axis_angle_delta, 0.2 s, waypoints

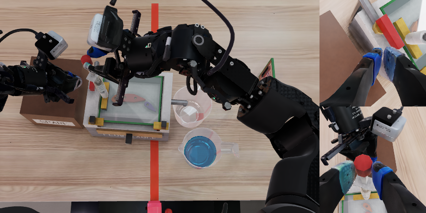R 311 109 307, 16 85 -51, 98 -18 1, 18. L 328 162 161, 27 -58 -77, -62 -72 33, 4. Camera 44 -13 896, 29 0 -96, -1 -100 0

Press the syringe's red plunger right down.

right position: -0.1 -0.2 -1.0; rotation: -0.73 0.67 -0.16 0.4; gripper: 0.0
left position: 0.0 0.0 0.0
